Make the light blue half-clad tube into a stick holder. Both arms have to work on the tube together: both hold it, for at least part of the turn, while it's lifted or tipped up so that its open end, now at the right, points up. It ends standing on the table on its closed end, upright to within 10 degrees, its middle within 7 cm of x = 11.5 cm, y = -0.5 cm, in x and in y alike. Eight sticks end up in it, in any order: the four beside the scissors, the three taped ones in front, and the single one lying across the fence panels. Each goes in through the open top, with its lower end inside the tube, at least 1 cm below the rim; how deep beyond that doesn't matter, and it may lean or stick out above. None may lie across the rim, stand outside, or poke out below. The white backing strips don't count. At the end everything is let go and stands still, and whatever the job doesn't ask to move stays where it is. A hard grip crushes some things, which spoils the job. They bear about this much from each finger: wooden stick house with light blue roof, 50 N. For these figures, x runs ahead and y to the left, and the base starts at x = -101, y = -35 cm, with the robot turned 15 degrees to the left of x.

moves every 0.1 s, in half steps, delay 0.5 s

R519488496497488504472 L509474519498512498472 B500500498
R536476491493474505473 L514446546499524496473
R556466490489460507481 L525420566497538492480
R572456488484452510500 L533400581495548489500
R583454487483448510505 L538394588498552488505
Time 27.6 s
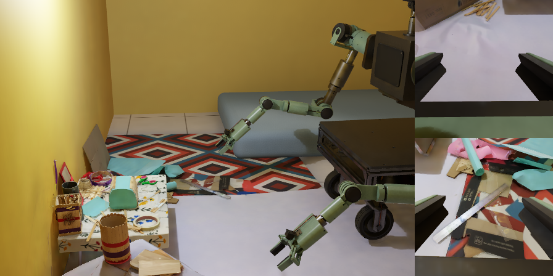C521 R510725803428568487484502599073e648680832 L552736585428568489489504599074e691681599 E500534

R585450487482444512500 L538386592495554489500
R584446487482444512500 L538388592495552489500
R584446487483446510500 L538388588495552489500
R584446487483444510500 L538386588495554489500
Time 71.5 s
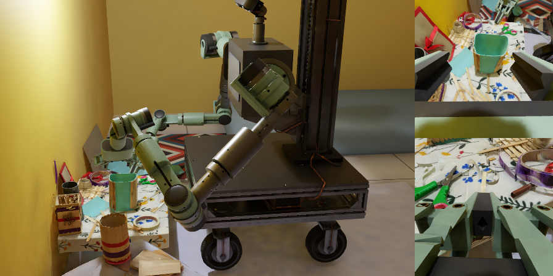C521 R417721723472556422406500534000e517678800 L420669632481565574597501525068e482641512 E500558

R505480511498500488524
R508490517493502475524
R506492517493502477520
R506494515494502481505
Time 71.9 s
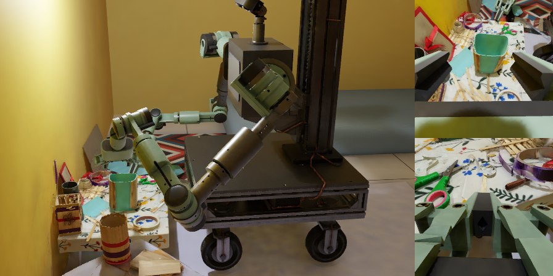C521 R417720727476557421404500529000e512677804 L420669632481565574597501525068e482641512 E500558

R503496508497500490500
hold
hold
hold
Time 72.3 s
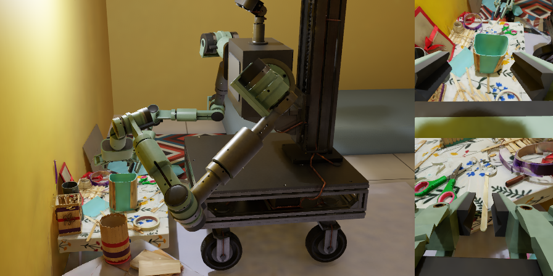C521 R418718730483557420406514530023e510676806 L420669632481565574597501525068e482641512 E500558

hold
R500504500
R500508500500502500500
R500508502
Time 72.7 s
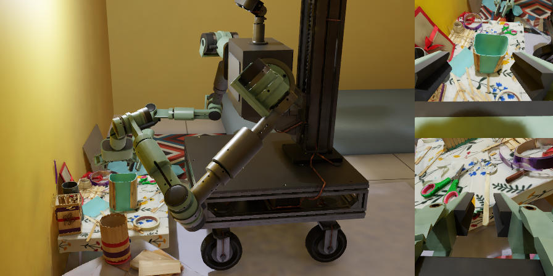C521 R418718731486557419406519530023e507675807 L420669632481565574597501525068e482641512 E500558

R500508502500502500500
R500508500
R500506500500502500500
R500506500
R500506500
R500504500
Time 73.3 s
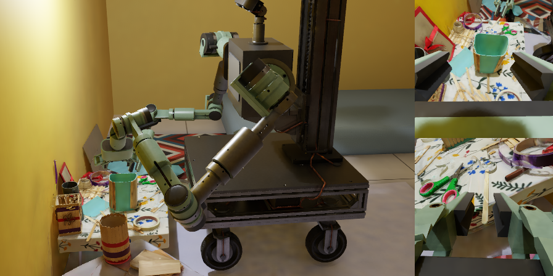C521 R418719732485557419407519531023e508675807 L420669632481565574597501525068e482641512 E500558

R500506500
R500508500
R500506500
R500506500
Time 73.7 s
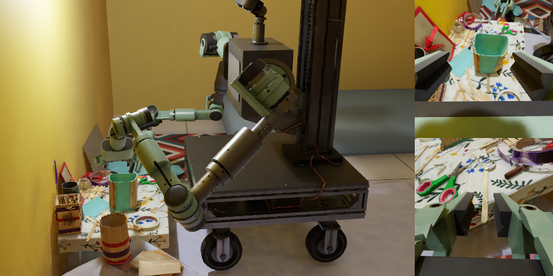C521 R418720732484557419407519531023e509676806 L420669632481565574597501525068e482641512 E500558

R500508500
R500506498
R500506500
R500508500
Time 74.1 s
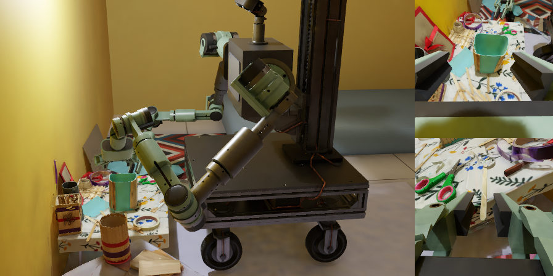C521 R418721732484556419407519532023e509676806 L420669632481565574597501525068e482641512 E500558

R500506500
R500506500
R500500500
R500500500
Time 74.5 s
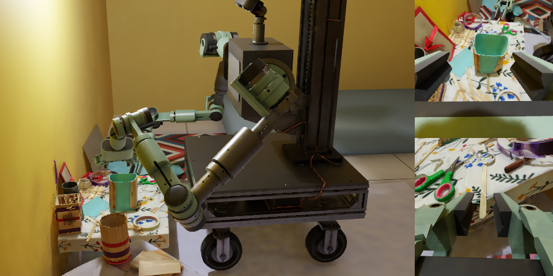C521 R418723732484557419407519532023e509676806 L420669632481565574597501525068e482641512 E500558

hold
hold
hold
R500498500
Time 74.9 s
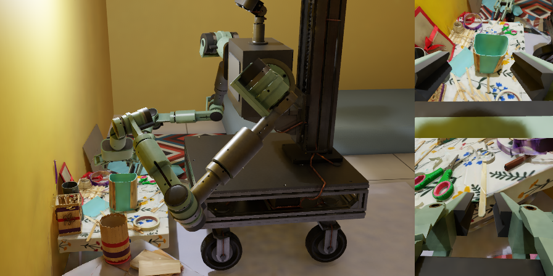C521 R418723732484556419407520532023e509676806 L420669632481565574597501525068e482641512 E500558

R500498500500500500483
R500500500500500500483
R500500500500500500490
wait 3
R500486500
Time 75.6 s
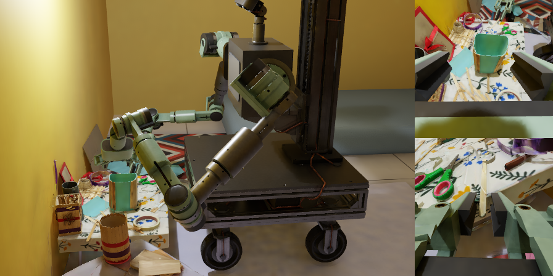C521 R418723732484556419407519532007e509676806 L420669632481565574597501524068e482641512 E500558

R500470500
R500482500
hold
hold
hold
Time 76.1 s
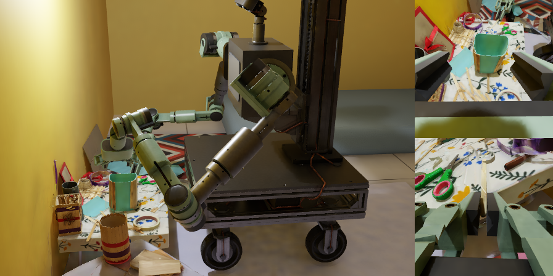C521 R418723732484557419407519532007e509676806 L420669632481565574597501524068e482641512 E500558

R500468488
R499436478504498501500
R498416455520490503500
R498404437536482503500
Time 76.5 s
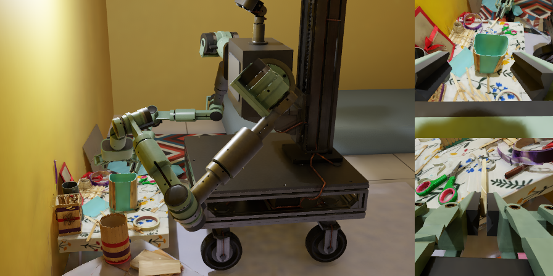C521 R418720731484556419407519532007e508676806 L420669632481565574597501524068e482641513 E500558

R495400431542478505500
R489398430543478508500
R492398426546476506500
R490396424545476508500
R488396420543478508500
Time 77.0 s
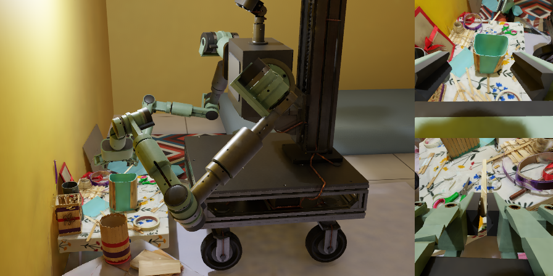C521 R419701720491570429405516527007e490672803 L420669632481565574597501524068e482641513 E500558

R497406415544476504500
R501430397542478505500
R507454382538480505500
R516478379534482502500
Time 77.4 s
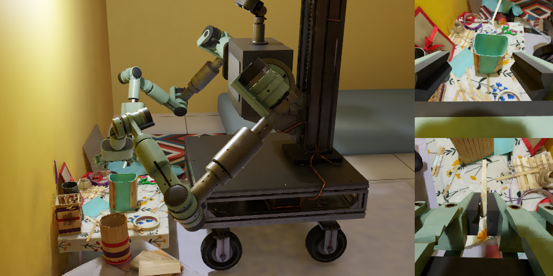C521 R418683708498588453402506517007e459662788 L420669632481565574597501524068e482641513 E500558

R518490381532484504500
R511520415524488503500e543478373
R511548445518494502500
R510564467512496502500
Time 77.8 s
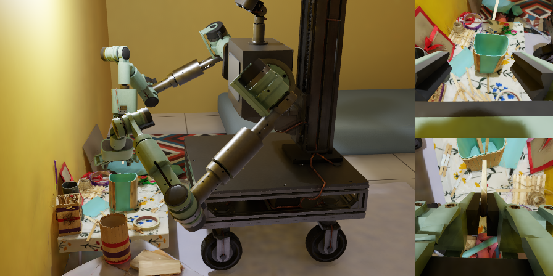C521 R420669683501599485400501501007e437641750 L420669632481565574597501525068e482641512 E500558

R507572481506496501500
R506574489506496499500
R506574489506498499500
R506564489504498501500e532528486
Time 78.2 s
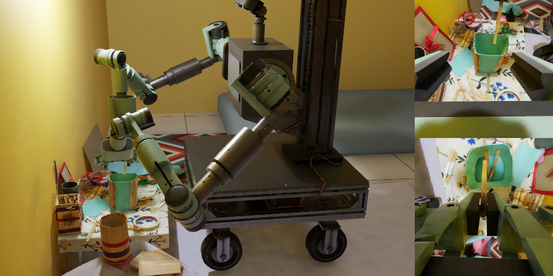C521 R422675667500600502400500493007e440635727 L420669631480565574597501525068e483641512 E500558

R505556493504498501500e532526486
R505530495502500500511
R500506498502500500511
R500500500500500500509
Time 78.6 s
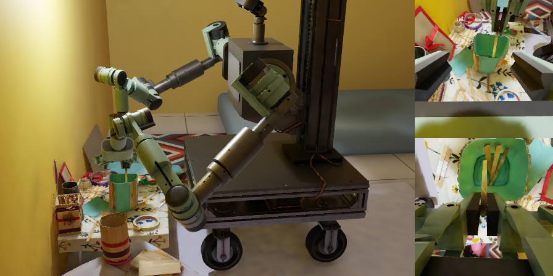C521 R423691664500600507400500490007e445640724 L420669631480565574597501525068e483641512 E500558

hold
hold
hold
hold
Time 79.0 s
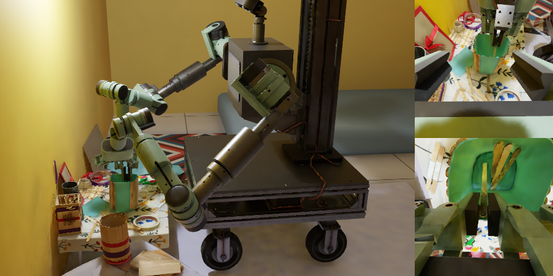C521 R424696663500600508401501490015e448643723 L420669631480565574597501525068e483641512 E500558

hold
hold
hold
hold
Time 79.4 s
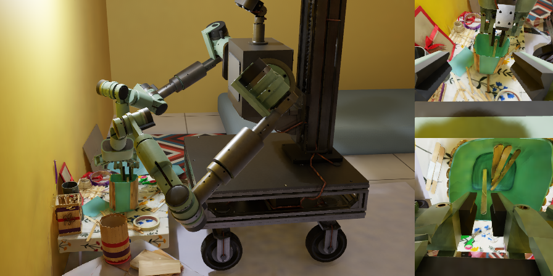C521 R424696663500600508401500490016e448642723 L420669631480565574597501525068e483641512 E500558

R497466504500504502505
R493430505498508502505
R477446521489534509500
R462476539482558516500
R459492547481562518500
R460496545481564518500e525550540
R461498547482564516500e530548534
R461498547480564515500
R459498547479564517500
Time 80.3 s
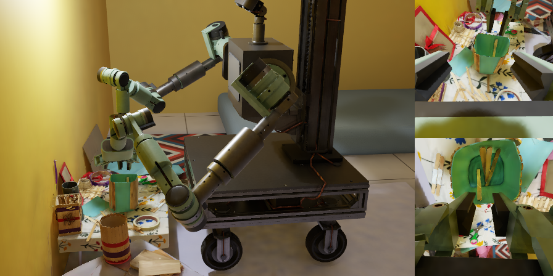C521 R419686667494600501401494515020e447644726 L420669631480565574597501525068e483641512 E500558

R459498547481564518500
R459498549481564518500
R461498547482564516500
R471542534484558514500
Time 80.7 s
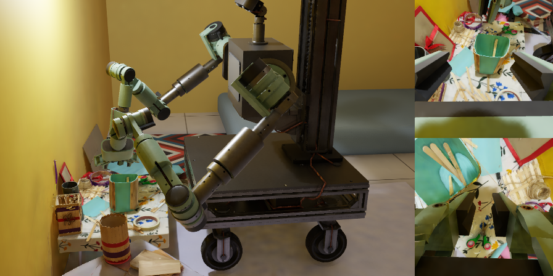C521 R409685678478597492427489567020e452654735 L420669631480565574597501525068e483641512 E500558

R481584522484552514500
R497618506488536511500
R507636493495522505500e570546534
R511608493498514502500e545530528
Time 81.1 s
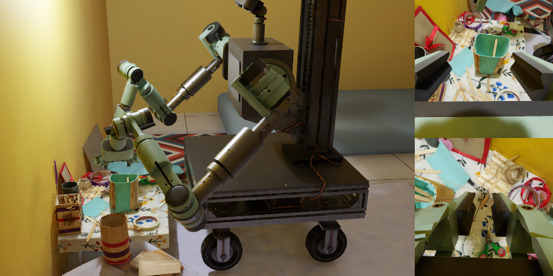C521 R401684687463593493464493593020e460662740 L420669631480565574597501525068e483641512 E500558

R508574497498508502500
R505536497
R502510498
hold
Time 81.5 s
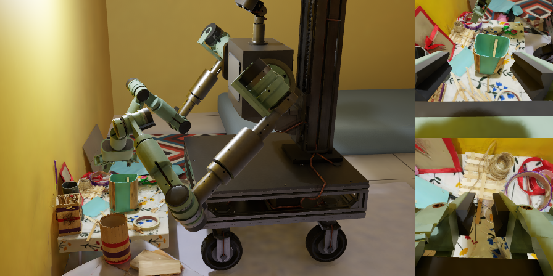C521 R399709689454589498495500600020e474672745 L420669631480565574597501525068e483641512 E500558

hold
hold
R498502500
R498506500
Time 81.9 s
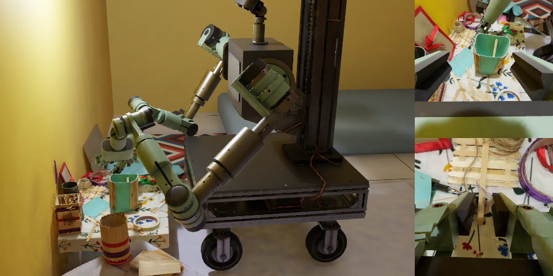C521 R400716689454589498497501600020e478675748 L420669631480565574597501525068e483641512 E500558

R498508498
R496510497
R496508499e482496512
R498508500e480496513
R496508499
R496508497
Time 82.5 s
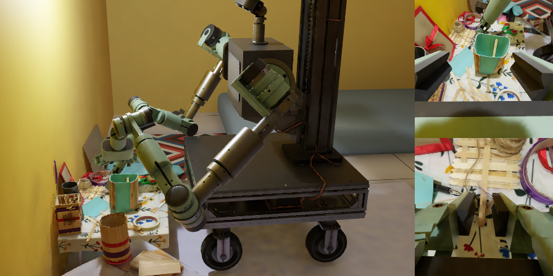C521 R399717688453588498497501600020e478675748 L420669631480565574597501525068e483641512 E500558

R498508498
R498508500502502500500
R498508500e487496508
R498508500e486498514
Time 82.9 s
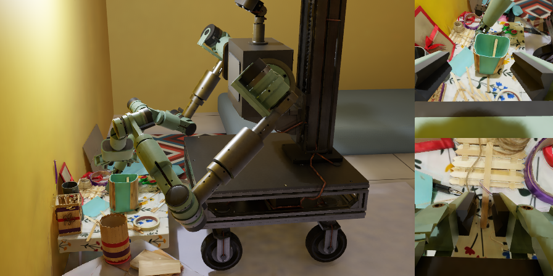C521 R399719688453588498497501600020e477674749 L420669631480565574597501525068e483641512 E500558

R500506500
R500506502
R500510502
R500506500
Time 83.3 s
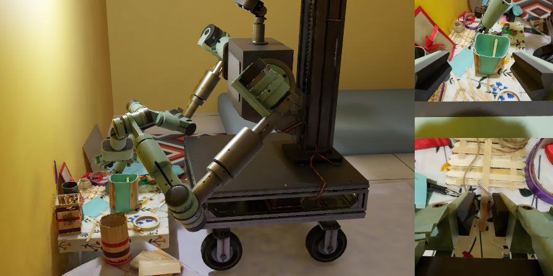C521 R399720687453588498498501600020e476674749 L420669631480565574597501525068e483641512 E500558

R500506500
R500508500e490498511
R500508500e490498513
R500500500
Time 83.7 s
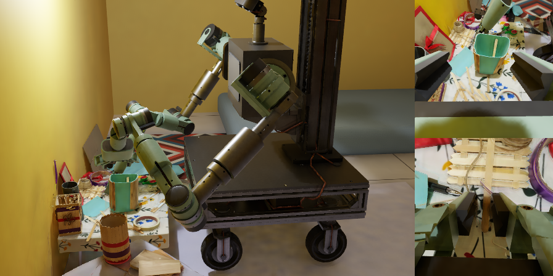C521 R398721687453588499498501600020e475674750 L420669631480565574597501525068e483641512 E500558

R500500500
hold
R502500500
R502498502
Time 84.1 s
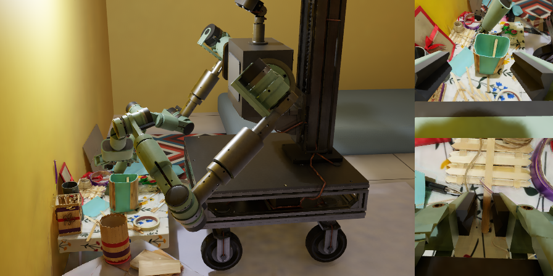C521 R398722687453588499498501600020e474674751 L420669631481565574597501525068e483641512 E500558

hold
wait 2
R500500502500500500487
R500500500500500500487
R500500500500500500491
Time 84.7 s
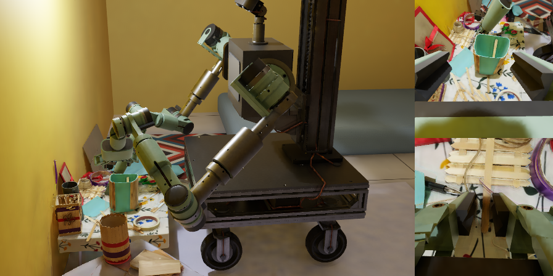C521 R399722687453588499499501600020e474674752 L420669632481565574597501525068e482641512 E500558

hold
hold
hold
R500484500
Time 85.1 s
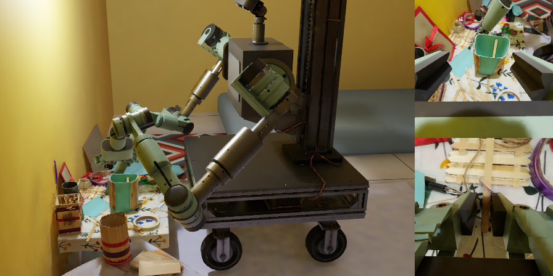C521 R399722687453588498499501600008e474674752 L420669632481565574597501525068e482641512 E500558

R500470500
R500480500
R498494500
hold
hold
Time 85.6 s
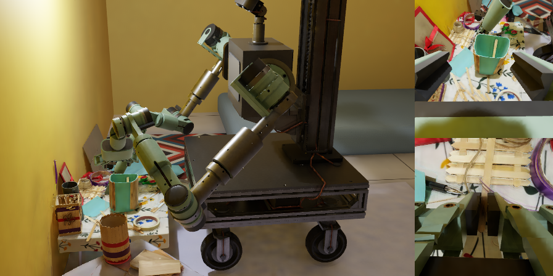C521 R399720688453588499499500600008e473674751 L420669632481565574597501525068e482641512 E500558

R506466503
R513432508
R520402503497506496500
R525384493493510489500
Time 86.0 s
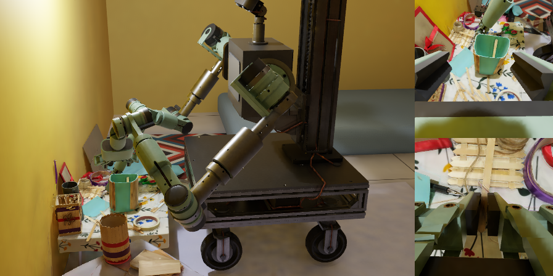C521 R399719688453588499499501600008e472673750 L420669632481565574597501525068e482641512 E500558

R529402465483522476500
R532426444477532463500
R533436436475534460500
R531438435475534460500e466438435
R533442436475534460500e468442449
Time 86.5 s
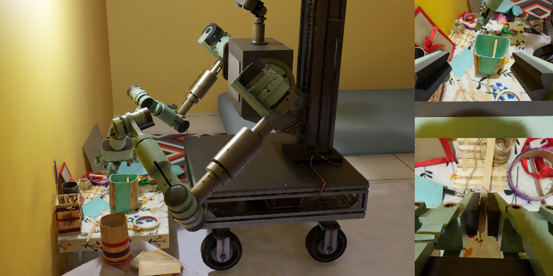C521 R404697688459591499506504600008e466666742 L420669632481565574597501525068e482641512 E500558

R533442436475534460500
R532446440475534460500
R534450440473534460500
R540462445475534460500e498484484
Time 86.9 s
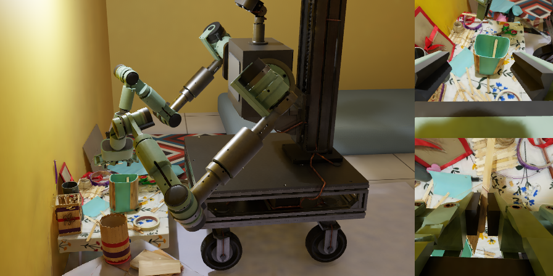C521 R410685676483598490532515594008e460656728 L420669632481565574597501525068e482641512 E500558

R543472449475534460500e504500497
R533496462476530465500
R523520475480528467500
R507548491485522474500
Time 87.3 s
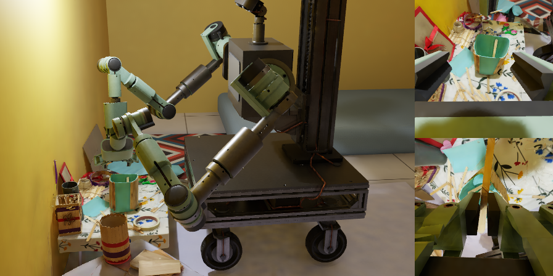C521 R417674664508596472561518577008e457647719 L420669632481565574597501525068e482641512 E500558

R492568503488516482500e510546548
R487574508490512485500e502544559
R484574514492510487500
R484566514495510489500
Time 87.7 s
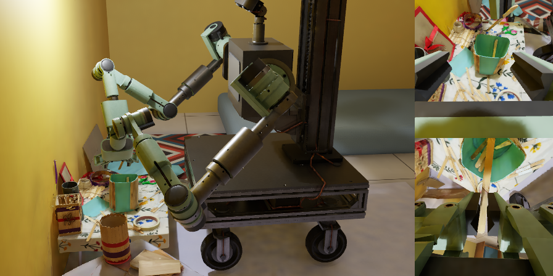C521 R424674655525583450583509556008e460649720 L420669632481565574597501525068e482641512 E500558

R489556509495510489500
R494530503497506496510e499514524
R498508502498500500510e496506518
R498500502500500500508
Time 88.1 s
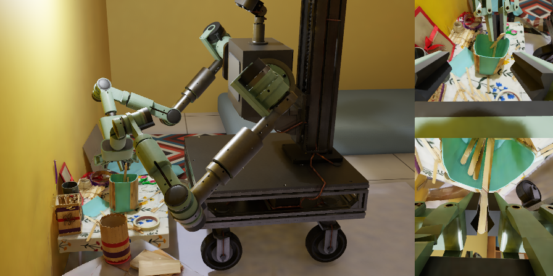C521 R422688656529577443588503548008e463656726 L420669632481565574597501525068e482641512 E500558

hold
hold
hold
hold
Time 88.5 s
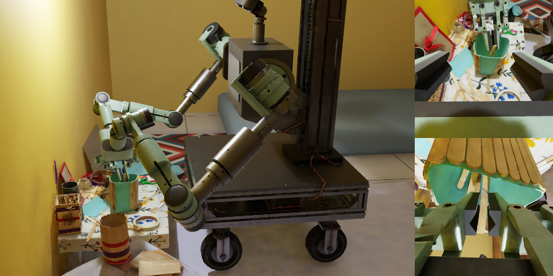C521 R421695657530574440589501545015e464659730 L420669632481565574597501525068e482641512 E500558

hold
hold
hold
hold
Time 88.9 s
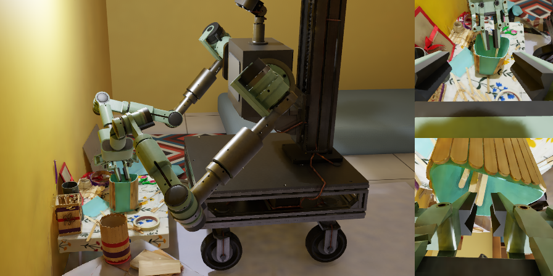C521 R421695657530574440589501545016e463659730 L420669632481565574597501525068e482641512 E500558

R502466500500496502507
R506432501499494504507
R520448505497472520506
R535478511498450534500e482498518
R539492513499448536500e485504524
R537498513499446536500
R539500513499446538500
R539500513497446538500
R539500513497446536500
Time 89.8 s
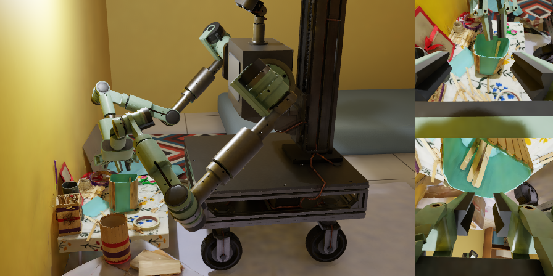C521 R425685658531578445577513562022e461657730 L420669632481565574597501525068e482641512 E500558

R539500513499446536500
R539500511499446538500e489506525
R539500511499446538500e488506529
R541500513499444538500
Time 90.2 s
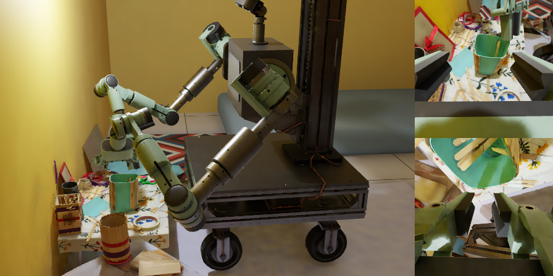C521 R433685661527586456538532587022e459658734 L420669632481565574597501525068e482641512 E500558

R539500513497446536500
R539500513497446536500
R539500511499446538500
R539500511499446538500
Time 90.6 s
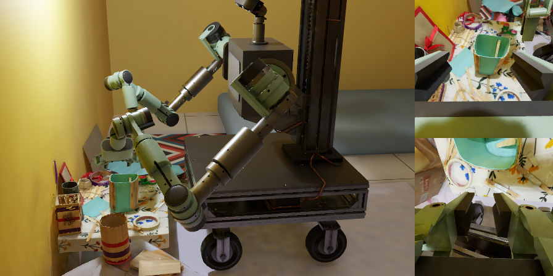C521 R443685663516593466483537592022e458660738 L420669632481565574597501525068e482641512 E500558

R539502511497446538500
R523550507498450534500
R508598503500456530500
R494620501499468524500
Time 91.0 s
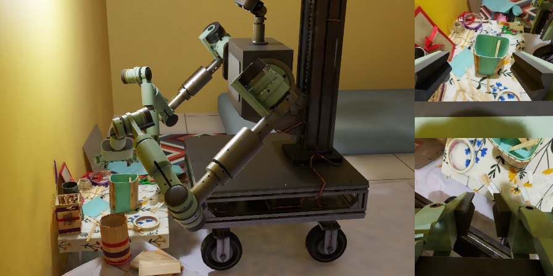C521 R452684666503595469438526574022e457662744 L420669632481565574597501525068e482641512 E500558

R488628498500476516500
R490598499501484510500
R494566499499490508500
R498534502499494504500
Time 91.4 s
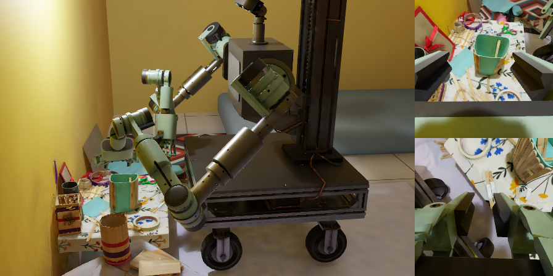C521 R456697666491594466411508545022e459666754 L420669631481565574597501525068e482641512 E500558

R500510502
Re508504497
Re508504497
hold
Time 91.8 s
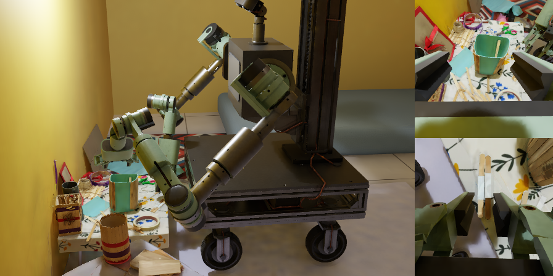C521 R454715666487592464406501535022e462670765 L420669632481565574597501525068e482641512 E500558

hold
hold
R500502502504500501477
R498506502506500501477
